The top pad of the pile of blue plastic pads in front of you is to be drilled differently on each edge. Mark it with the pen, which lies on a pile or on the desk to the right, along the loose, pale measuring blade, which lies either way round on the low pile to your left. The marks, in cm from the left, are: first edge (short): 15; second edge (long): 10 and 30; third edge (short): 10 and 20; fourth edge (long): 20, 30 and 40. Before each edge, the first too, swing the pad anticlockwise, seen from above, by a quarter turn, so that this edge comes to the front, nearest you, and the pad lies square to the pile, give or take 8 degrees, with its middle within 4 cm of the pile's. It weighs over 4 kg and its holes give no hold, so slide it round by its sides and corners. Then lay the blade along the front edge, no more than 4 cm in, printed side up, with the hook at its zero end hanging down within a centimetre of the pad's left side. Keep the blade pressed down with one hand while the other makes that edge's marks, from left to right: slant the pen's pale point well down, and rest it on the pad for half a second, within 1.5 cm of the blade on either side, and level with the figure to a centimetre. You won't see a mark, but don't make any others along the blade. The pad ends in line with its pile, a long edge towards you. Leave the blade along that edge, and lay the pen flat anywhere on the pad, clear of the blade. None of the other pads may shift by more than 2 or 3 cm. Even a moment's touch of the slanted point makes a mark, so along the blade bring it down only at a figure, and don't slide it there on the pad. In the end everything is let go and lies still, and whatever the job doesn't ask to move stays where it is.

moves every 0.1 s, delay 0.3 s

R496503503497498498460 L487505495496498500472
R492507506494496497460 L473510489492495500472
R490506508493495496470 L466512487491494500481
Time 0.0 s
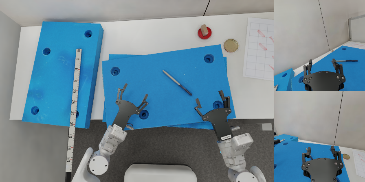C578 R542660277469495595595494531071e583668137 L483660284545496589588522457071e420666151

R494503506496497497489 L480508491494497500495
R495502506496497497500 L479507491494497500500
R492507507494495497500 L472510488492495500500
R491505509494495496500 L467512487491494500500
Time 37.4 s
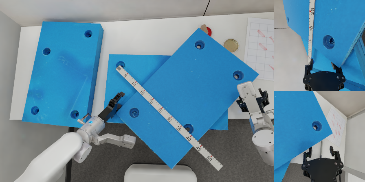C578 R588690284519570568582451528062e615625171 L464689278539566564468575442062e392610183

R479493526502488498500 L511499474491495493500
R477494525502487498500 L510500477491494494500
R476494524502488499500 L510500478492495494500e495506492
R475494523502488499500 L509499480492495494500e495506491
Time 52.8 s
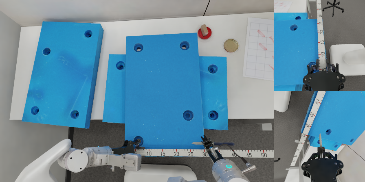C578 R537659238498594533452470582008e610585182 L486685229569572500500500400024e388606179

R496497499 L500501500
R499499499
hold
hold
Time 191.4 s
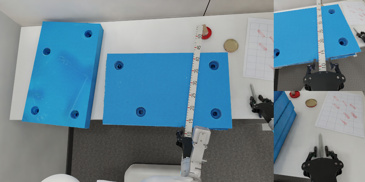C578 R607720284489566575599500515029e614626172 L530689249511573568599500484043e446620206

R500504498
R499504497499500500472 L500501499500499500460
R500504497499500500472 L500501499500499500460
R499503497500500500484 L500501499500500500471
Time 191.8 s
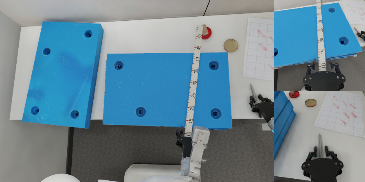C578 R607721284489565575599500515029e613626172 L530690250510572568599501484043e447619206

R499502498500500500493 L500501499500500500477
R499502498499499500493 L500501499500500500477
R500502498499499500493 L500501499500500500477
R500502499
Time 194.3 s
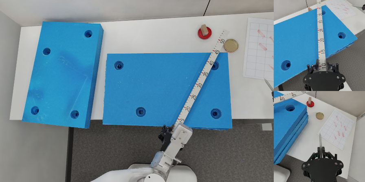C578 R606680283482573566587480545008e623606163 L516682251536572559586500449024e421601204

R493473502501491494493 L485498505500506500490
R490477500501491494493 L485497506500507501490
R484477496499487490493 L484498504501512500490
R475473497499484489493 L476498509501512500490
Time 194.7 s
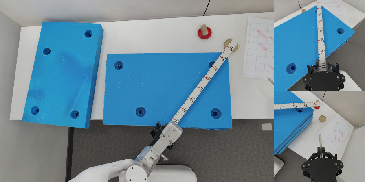C578 R605670282481576563578473557008e624602163 L511682252543572554579500438024e413598200

R471476497499484489493 L476499507500512501490
R466483495499485490493 L477497508501511501490
R464488494499485490493 L479498507501511500490e485499488
R475493496500490494493 L485498506501507500490e490501492
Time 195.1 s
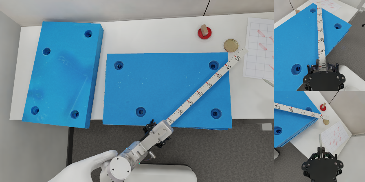C578 R598662280481580557561464571008e623599164 L505682253552572545566499425024e407595196

R474495497500491494493 L486499506500506500490
R469498494499489492493 L486499503500510500490
R467497494499489493493 L484497507501507500490
R470498494499489493493 L485497507501507500490
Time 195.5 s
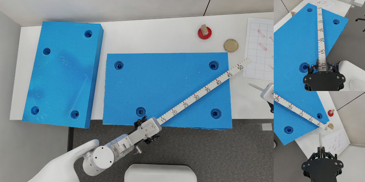C578 R586659278482584552541459581008e621596168 L498682254559572536552500415024e402594192

R467499493499488492493 L485497505500509500490
R469498494499489493493 L485498506500507500490
R469498494499489493493 L485498507501508500490
R466498493499488491493e488496516 L484498506501510500490
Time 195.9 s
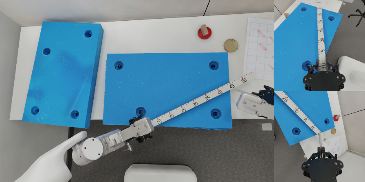C578 R574659276483586547525457587008e619594172 L493682255563572529542499409024e400593191

R469498493499489493493 L485498506501508500490e497505498
R467499493499489494493 L486498506501508501490e498506499
R466500492498488491493 L486498505500509500490
R469499493499489492493 L487498505501507499490
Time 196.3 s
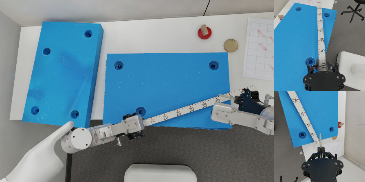C578 R560659273486589543504457590008e614591178 L486682256566572519528500404024e400593191

R469498494499489493493 L487499504501508500490
R467499493499488492493 L485500503500510500490
R469498495499489493493 L487500505500508500490
R470498494499489492493 L487502505500508501490
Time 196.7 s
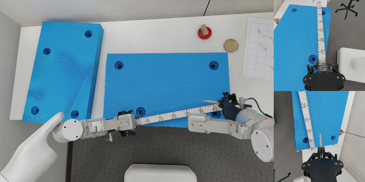C578 R549659270489591539488460591008e609588184 L481681257568572511516500401024e400594191

R470498494499489492493 L488501504500509500490
R471498494499490493493 L489501504500507500490e505509504
R484498498500494496493 L493501503500504500490
R487499498500495497493 L498502502
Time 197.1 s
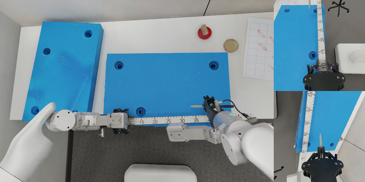C578 R535659267494594535468465588008e600585191 L476682258569572500501500400024e403596194

R488499498500495496493 L500504501
R486499498500495496493e484487505 L500504501
R489498499500496497493e486486504 L499503502
R491496500501496497493 L499503502
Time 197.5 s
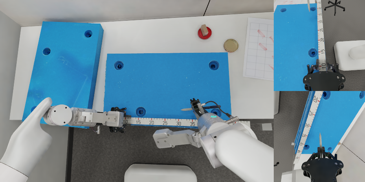C578 R529659265497594534459468585008e594582194 L474683258569572497497499400024e404599195

R492498500500497498493 L500502501
R493499499500497498493 L500502501
R494499499500497498493 L499502501
R493499499500497498493e490490501 L499502501
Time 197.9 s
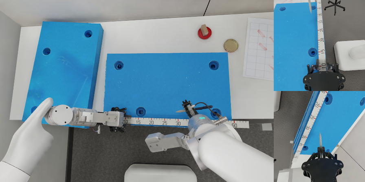C578 R525659265498594533453470583008e589579196 L473685258569572497497499400024e405600195

R496499500e491489500
R499497501
R500498501
hold
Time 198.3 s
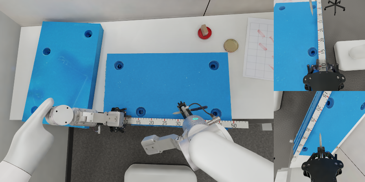C578 R522659264499595533450471582008e586577197 L473686258569572497497499400024e405600195

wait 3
L500503501
L500507502501499500490
L500509500
L500508499
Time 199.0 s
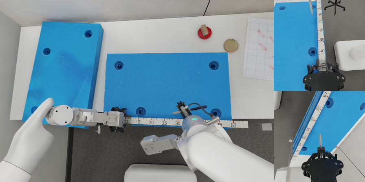C578 R522659264500594533450471582008e586576197 L473686259569572498497500400024e405600195

L500505499
Re497495499 L500502499
Re497495499 L500501499500500500514
R501498501 L500501499499500500512
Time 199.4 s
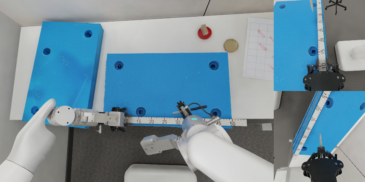C578 R522659264500594533450471581008e585576197 L473689259569572499498500400024e405602196

L500500499499500500510
hold
hold
hold
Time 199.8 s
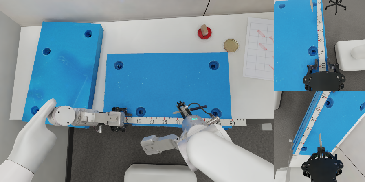C578 R522659264499594533450471581008e585575197 L473689259569572499498500400034e405602196

hold
R495504500 L500494499
R490507500 L500487499
R487509500 L484490501
R487509500 L469496502
R491507500 L473500503
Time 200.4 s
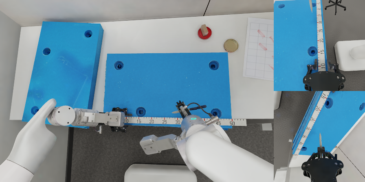C578 R521659264500594534450471581008e584575197 L473688259569572498498500400035e405601195

R491507499 L473502501
R489507500 L469502500
R490506499 L472503501
R490507500 L488506500500500501472
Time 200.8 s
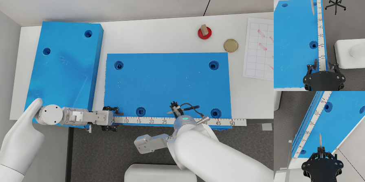C578 R517662265500594533450471581008e580576199 L464685259570572498497500400035e402601193

R488508500 L497509499500501501472
R486509499 L499509499500501500482
R486510499 L499508499
R487509500 L499507499
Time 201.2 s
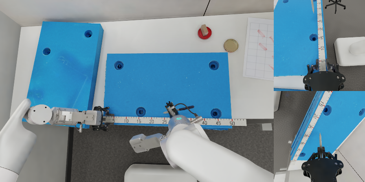C578 R513665265500594533450471581008e577578201 L457687260569572498498500400010e401602192

R488508499 L500505499
R490506500 L500503498
R494504500 L500503498
R495503500 L499504498
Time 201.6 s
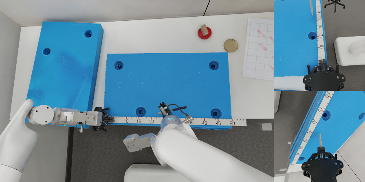C578 R508668265500594533450471581008e573580202 L456689259569572498497500400003e402603193

R494504500 L499504497
R492505499 L499505497
R492505499 L498506497
R494504499 L498506496
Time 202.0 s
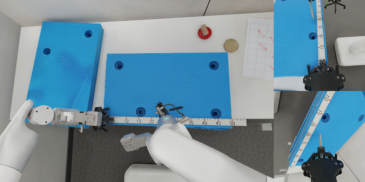C578 R506669265500594533450471581008e571581203 L456689259570572498497501400003e402604193

R497502500 L498506496
L498506496
L498506496
L498506496
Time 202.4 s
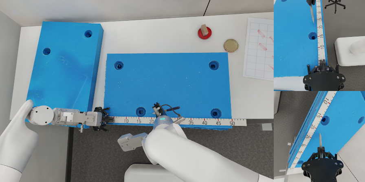C578 R504671265500594533450471581008e570582204 L456689259570571499497501400003e401604193

L498506496
L498506496
L498506496
L498506496
L498506496
L498506496
L498506496
L498506497
L498506496
R500505498 L498506496
R500510497 L498506496
R501512495 L498506496
R502510496 L498506496
R502506498 L498506496
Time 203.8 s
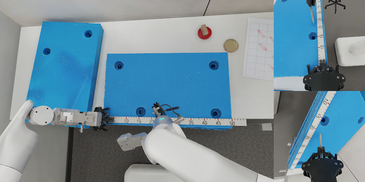C578 R504672265499594533450471581008e570583204 L456689259570571499497501400003e401604193

R502506499 L498506496
R502507500 L498506496
R502508499 L498506496
R502508499 L498506496
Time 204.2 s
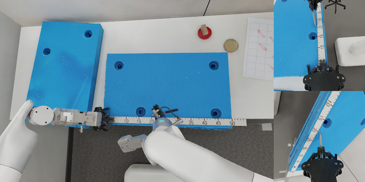C578 R504675264499594533450471581008e570584204 L456689259570571499497501400003e401604193

R501505500 L498506496
R501503499 L498506496
R502503499 L498506496
R502503499 L498506496
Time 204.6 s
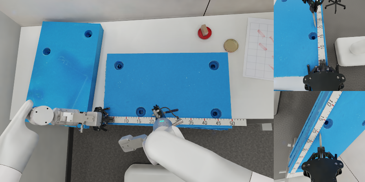C578 R504677264499594534450470581008e570585205 L456689259570571499497501400003e401604193

R502503499 L498506496
R502503498 L498506496
R502503498 L498506496
R502503499 L498506496
R501503499 L498506496
R502503499 L498506496
R502503498 L498506496
R502503498 L498506496
R501503498 L498506496
R501500498 L498505496
R502497499 L498506496
R502489499 L498506496
R501482499 L498506496
R515485501500503499493 L498506496
R530492502501506499493 L498506496
R538496502501508500493 L498506496
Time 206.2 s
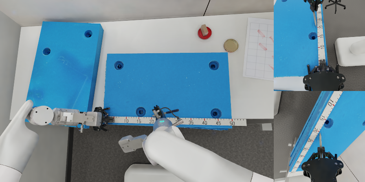C578 R504675263500595533450472582008e570585204 L456689259570571499497501400002e401604193

R525497501500505500493 L498506496
R525497501500505500493 L498505496
R528498500501505500493 L498506496
R530498502501506499493 L498506496
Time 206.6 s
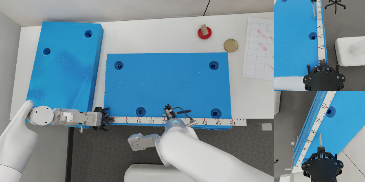C578 R514673263503594533456472585008e577582202 L456689259570571499497501400002e401604193

R524497501500504499493 L498506496
R516497501500503500493 L498506496
R510502499 L498506496
R507506497 L498506496
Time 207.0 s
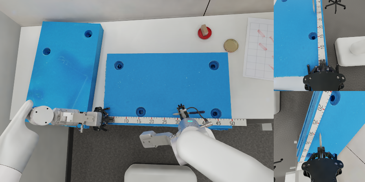C578 R524673263506594533462472588008e583581200 L456689259570571499497501400002e401604193

R506508495500501500493 L498506496
R506507496 L498506496
R504506498 L498506496
R502506499 L498506496
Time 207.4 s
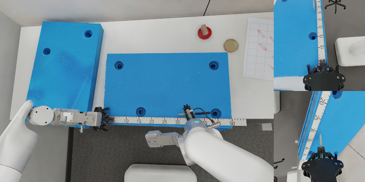C578 R528674263506594533464472589008e586582199 L456689259570571499497501400002e401604193

R501507499 L498506496
R501507499 L498506496
R501505500 L498506496
R501503499 L498506496
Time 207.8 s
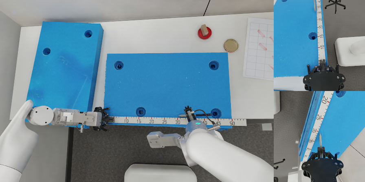C578 R529676262506594533464472589008e587583199 L456689259570571499497501400002e401604193

R501502499 L498506496
R501502499 L498506496
R500502499 L498505496
R500502499 L498506496
R501502498 L498506496
R501502498 L498506496
R501502498 L498506496
R501502498 L498505496
R501502498 L498506496
R501502499 L498506496
R500502499 L498506496
R500499499 L498506496
R501496499 L498505496
R501488499 L498506496
R500481500 L498506496
R514483504 L498506496
